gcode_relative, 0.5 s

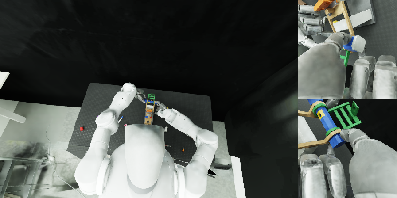R 555 -47 115, 63 77 -5, 8 0 100, 22, tips -41 -82 195, -39 -111 195, -21 -77 97, -3 -80 91, 17 -87 79. L 560 50 117, -45 -44 -78, 85 7 -53, 24, tips -43 85 193, -41 115 194, -20 80 100, 0 82 92, 19 85 84. Camera 52 -12 1242, 43 2 -90, 10 -99 2

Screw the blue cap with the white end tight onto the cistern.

T1 G91 G1 X1.3 Y-1.5 Z0.7 A-0.2 B0.1 C-0.1 S0.0
T2 G91 G1 X0.2 Y-0.1 Z-0.9 A-1.1 B-26.7 C-0.6 S0.0
